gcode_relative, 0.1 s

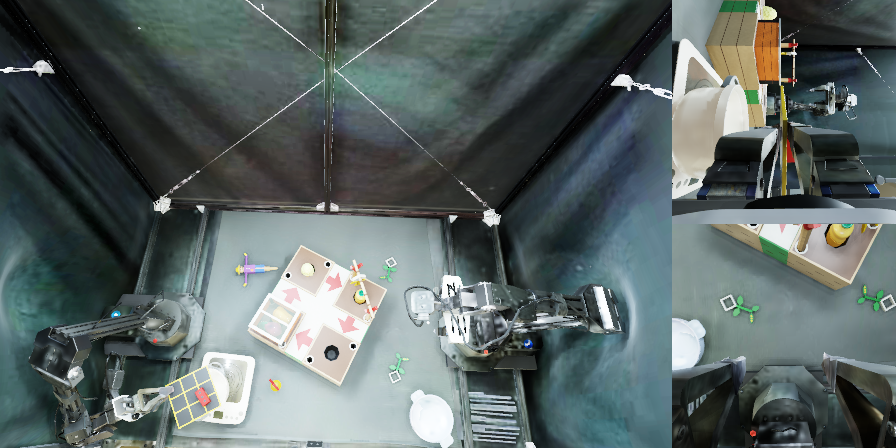R -3 -291 284, 2 23 -97, 100 0 2, 59. L -188 382 147, 50 -86 1, 0 1 100, 3. Camera -220 -21 1244, 43 -1 -90, 3 -100 3

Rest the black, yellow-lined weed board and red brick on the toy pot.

T1 G91 G1 X0.0 Y0.0 Z0.0 A0.0 B0.0 C0.0 S59.8
T2 G91 G1 X0.0 Y0.0 Z-8.0 A0.0 B0.0 C0.0 S0.0
